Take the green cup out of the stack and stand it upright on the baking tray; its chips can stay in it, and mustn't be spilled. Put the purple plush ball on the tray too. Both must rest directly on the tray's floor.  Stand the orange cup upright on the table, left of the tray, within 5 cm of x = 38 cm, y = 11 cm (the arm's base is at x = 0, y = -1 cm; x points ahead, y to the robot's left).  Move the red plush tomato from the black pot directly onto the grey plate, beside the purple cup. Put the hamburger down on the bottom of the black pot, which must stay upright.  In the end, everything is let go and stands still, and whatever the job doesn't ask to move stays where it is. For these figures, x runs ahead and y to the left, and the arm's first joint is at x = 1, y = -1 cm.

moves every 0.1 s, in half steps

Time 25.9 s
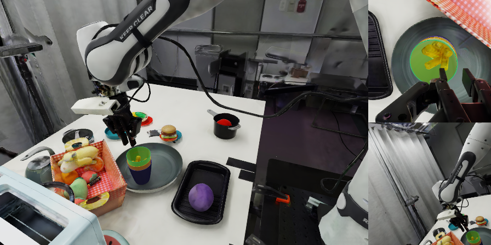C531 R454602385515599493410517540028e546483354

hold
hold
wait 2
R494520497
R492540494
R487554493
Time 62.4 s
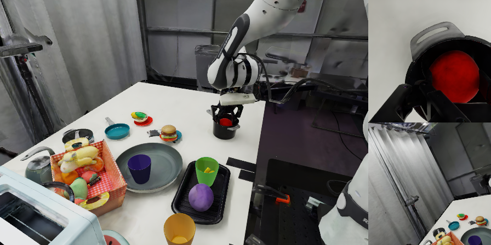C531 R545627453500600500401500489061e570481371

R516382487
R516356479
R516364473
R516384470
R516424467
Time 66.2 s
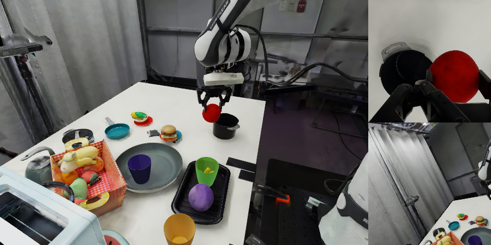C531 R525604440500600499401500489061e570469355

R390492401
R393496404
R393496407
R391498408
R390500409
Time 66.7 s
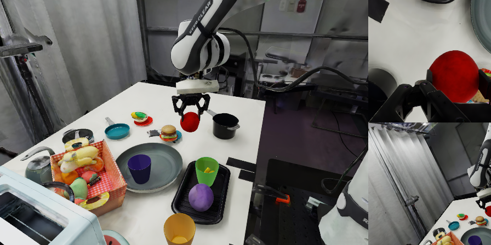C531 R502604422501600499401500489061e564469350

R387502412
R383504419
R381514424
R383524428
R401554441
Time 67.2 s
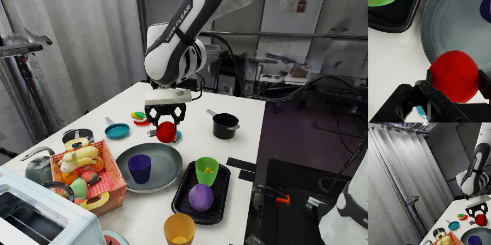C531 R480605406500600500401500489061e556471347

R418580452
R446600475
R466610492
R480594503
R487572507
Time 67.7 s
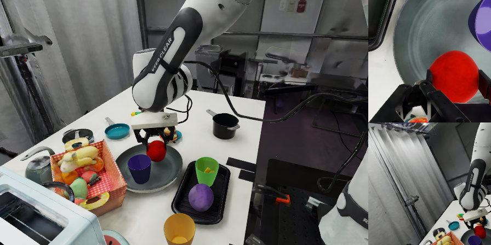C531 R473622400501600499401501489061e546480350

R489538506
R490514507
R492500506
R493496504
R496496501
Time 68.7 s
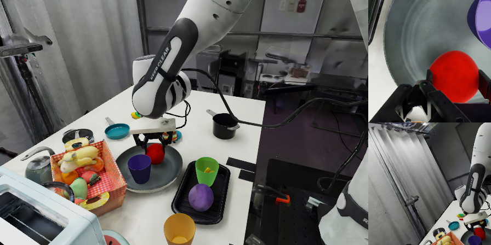C531 R471625401500600500401500489060e544483352

R504500496
R504500496
R503500497
hold
hold
hold
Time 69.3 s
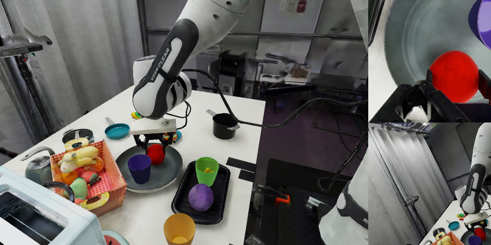C531 R472626401500600500401500489060e544482352

R500496497500498500528
R501496499500498500528
R501496499500500500528
R501496499500500500520
R501472499500500500510
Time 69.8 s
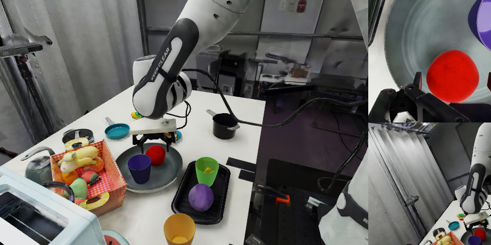C531 R471625401500600500401500489088e545482351

R503450497
R507404501
R514366506
R530378552
R542408599
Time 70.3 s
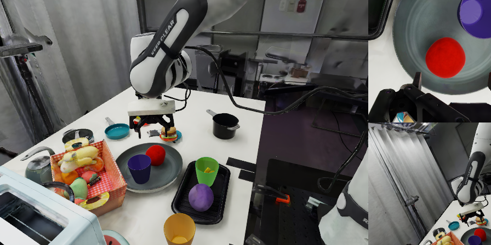C531 R471608405499600502401499490088e550475348

R554462641
R551506664496498496500
R538540660494496497500
R523562647493496499500
R506570613493496499500
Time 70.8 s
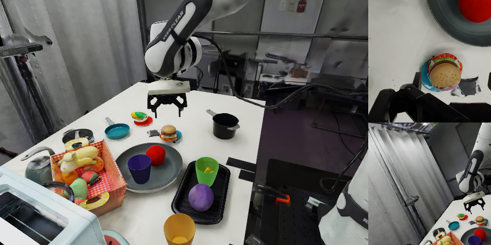C531 R483606432500600504400500490088e553478356

R496568583492496500500
R487550549492496500500
R483532525492498500500
R482516513493498501500
R484508507493498501500
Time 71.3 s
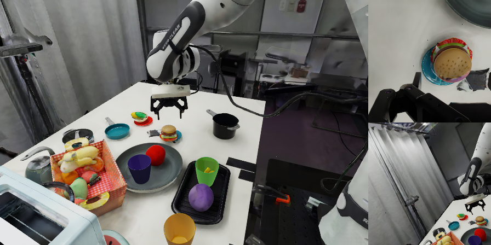C531 R483613440501600504401501490088e550485362

R487508504493498501500
R490508501492498500500
R492510503493498501500
R494510506
R497508506
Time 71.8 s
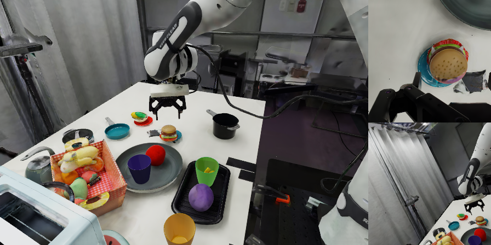C531 R481613440500600500401500489088e549486363

R501504504
hold
R503496500
R503496497
R503496497
R503496497
R503496497
R503496497
R503496497
R503496497
R503496497
R503496497
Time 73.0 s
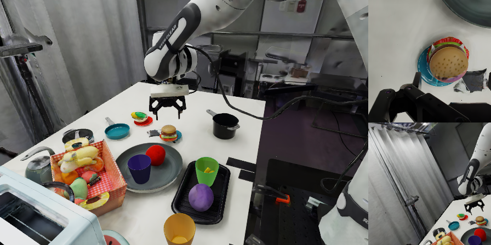C531 R481614441500600500401500489088e549487364

R501498496
R501500496
R503500494
R501502496
hold
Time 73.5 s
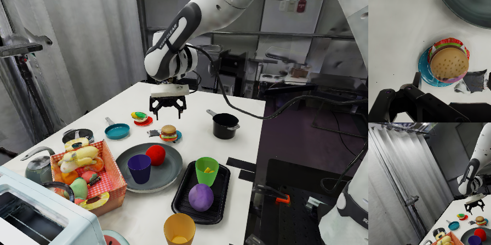C531 R482614440500600500401500489088e549487364

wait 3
R496522501
R494544503
R493568507
R487590513
R484588516
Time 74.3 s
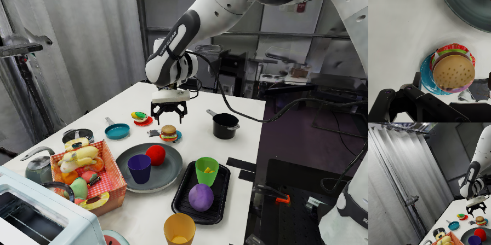C531 R483620439501600499401501489088e548489365

R483578517
R480552520503500503460
R479530521503500503460
R479516521503500503460
R480512520503500503460
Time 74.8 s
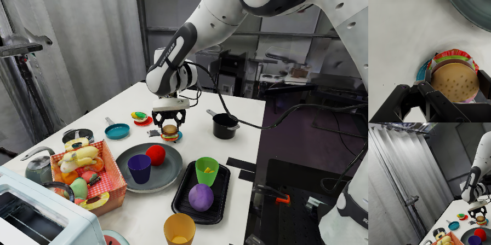C531 R483627439501600499401501489062e546493367

R483514517503500503460
R484516516503500503460
R487492513503500503460
R493470507501500501460
R500434500
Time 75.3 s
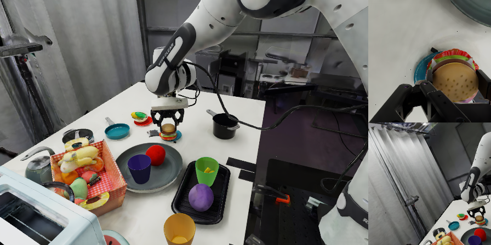C531 R481626441500600500401500489060e546494367

R507400493
R513392487
R518396482
R523428477
R525460477
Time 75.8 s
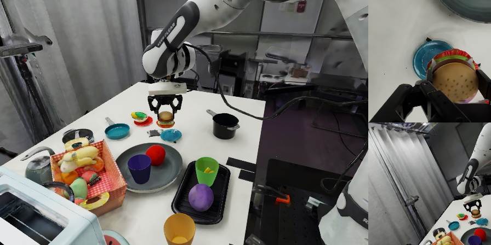C531 R479611442498600501401498489060e549488364

R527482479
R525492480
R523492483
R520488486
R517486489
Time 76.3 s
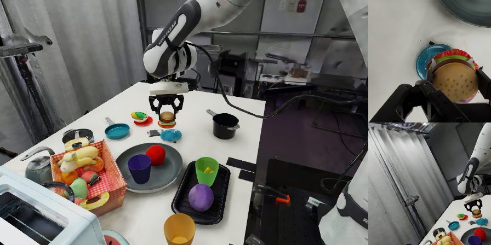C531 R481611441499600500401499489060e550486363

R514488492
R508492494
R504496496
hold
hold
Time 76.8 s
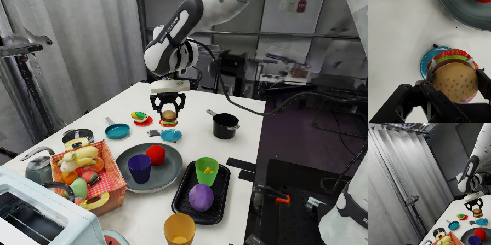C531 R482609439500600499401500489060e550484362

R497504503
R499504504
R499504504
R499502504
R499504504
R497502503
R497502503
R497502503
R497502503
R497502503
R497502503
R497502503
R496502504
R496502504
R496502504
R497500503
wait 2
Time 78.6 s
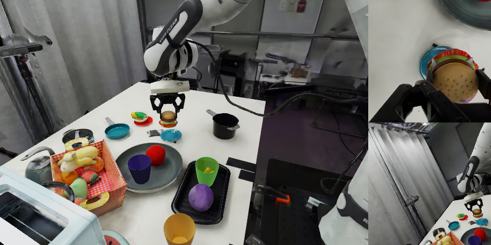C531 R482610440500600500401500489060e551484362

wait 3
R527492504
R551484508
R602470517
R644454517
R677444516
R690440511
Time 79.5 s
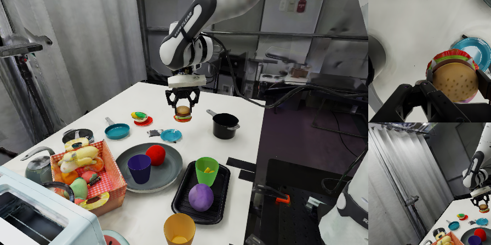C531 R501606446502600499401502489060e557480362

R688450504
R682460499
R675476497
R668486499501500507490
R637514496501500507490
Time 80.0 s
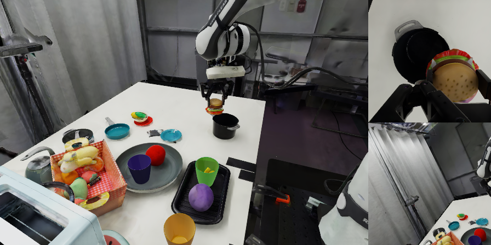C531 R536601452503600499401503489060e570472360

R606540493501500507490
R558562487501500507490
R523578486501500507490
R500586489501502507490
R494592492500502506490
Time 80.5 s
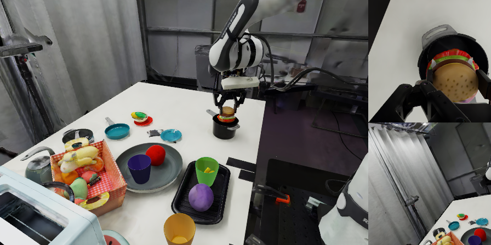C531 R546613451502600500401502488060e571473363

R494590494
R494584497
R494568500503502506490
R494552503503502506490
R496530504501502507490
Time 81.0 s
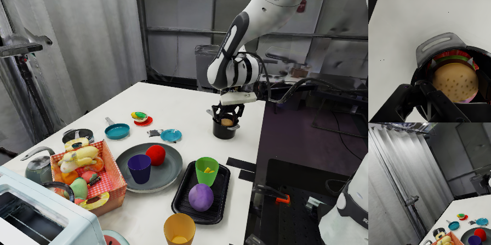C531 R546627450503600499401503487060e568480369

R496512504501504507490
R494502506501504507490
R496500504501504507490
R496502501501502507490
R496502501501502507490
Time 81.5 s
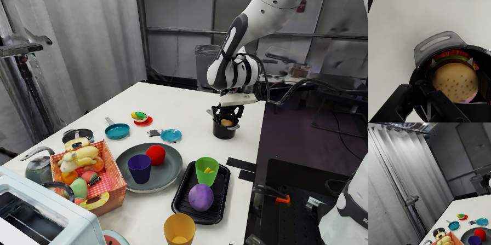C531 R546627450502600500401502488060e567481370

hold
hold
hold
R500500494
R500500494
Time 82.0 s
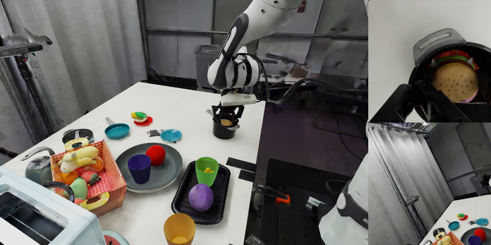C531 R546628451500600500401500489060e568481371

R500500494
R500500494
R500500494
R500500494
R500500494
R500500494
R500500494
R501500496
R501500496
R501500496
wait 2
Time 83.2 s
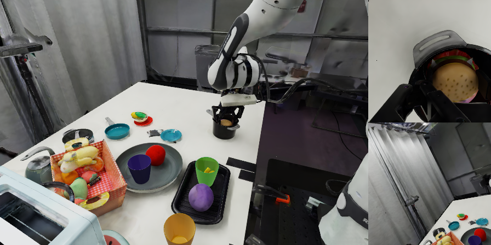C531 R546628450500600500401500488060e568481370

hold
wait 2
R500498500499502499514
R500498500499502499506
R501478496499502499506
R503456494
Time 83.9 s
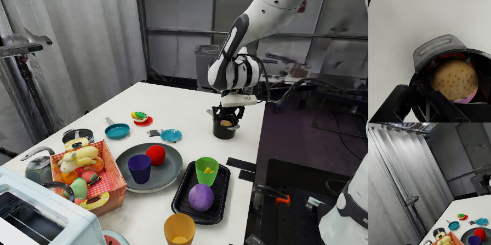C531 R546628449500600499401500488065e569480369

R503414494
R506378494
R508352492501502499523
R511338489503502497523
R516358487503502497519
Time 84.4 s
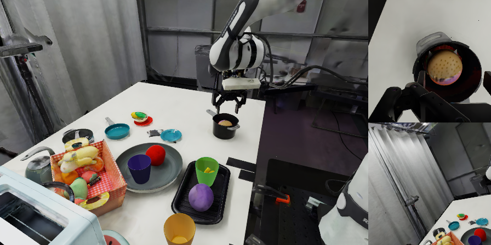C531 R545608448498600499401498488083e573471360

R517384486503502497509
R517428492
R517462497503502494500
R514484503503502492500
R513494507503502492500
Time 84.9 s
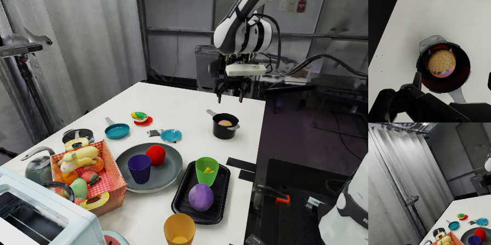C531 R546597445497600499401497488088e577465352

R511494508503502492500
R511492511503502494500
R508492511
R504492510
R501492510
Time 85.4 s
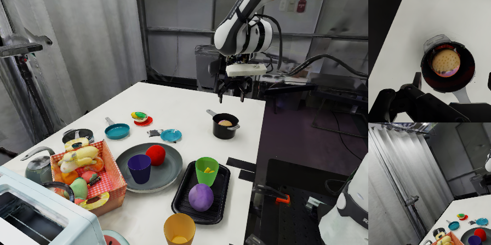C531 R547597446500600500401500489088e577465352

R499494507
R497496503
hold
hold
hold
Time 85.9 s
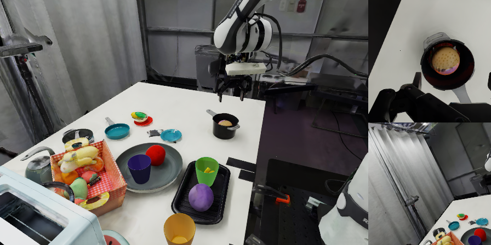C531 R547596447500600500401500489088e577465352

hold
hold
hold
hold
hold
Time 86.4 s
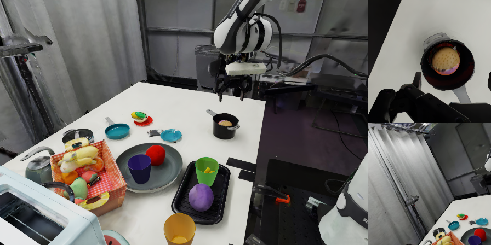C531 R547596447500600500401500489088e577465352

hold
hold
hold
hold
hold
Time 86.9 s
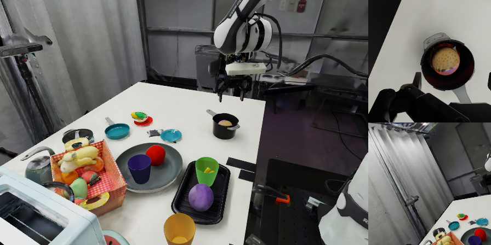C531 R547596447500600500401500489088e577465352

done
